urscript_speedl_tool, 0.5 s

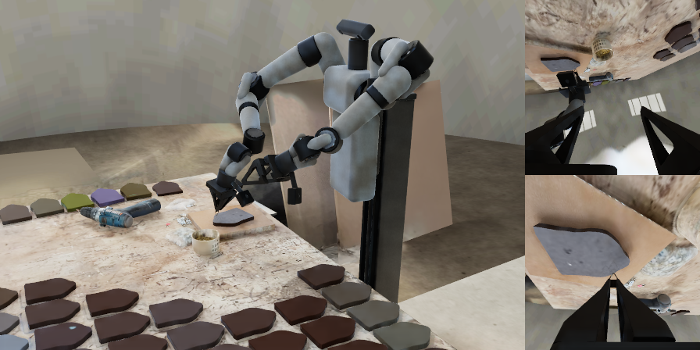R -135 753 1778, -25 95 19, -67 -3 -74, 9. L -21 585 1563, -78 55 28, -48 -26 -84, 90. Camera 824, 0 34 94, 100 0 0

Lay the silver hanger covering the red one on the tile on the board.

speedl(in_tool([0.008, 0.007, 0.002, -0.01, -0.69, -0.10]), a=5) # right
rq_move(239) # right
speedl(in_tool([0.000, 0.000, 0.000, 0.00, 0.00, 0.00]), a=5) # left
rq_move(0) # left
